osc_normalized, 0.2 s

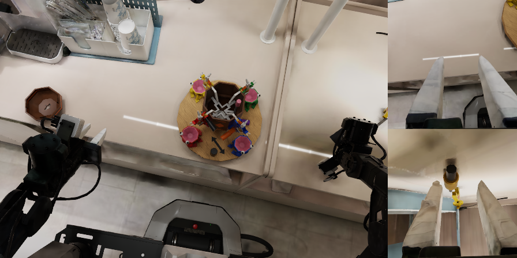R 458 -418 45, 46 -44 -77, 69 72 0, 35. L 322 302 220, 78 -11 -61, -14 -99 0, 39. Camera 164 24 935, 27 5 -96, 17 -99 0

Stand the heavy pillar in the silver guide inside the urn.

[-0.001, -0.006, -0.004, 0.000, 0.000, 0.000, 0.27, 0.000, 0.000, 0.000, 0.000, 0.000, 0.000, 0.19]
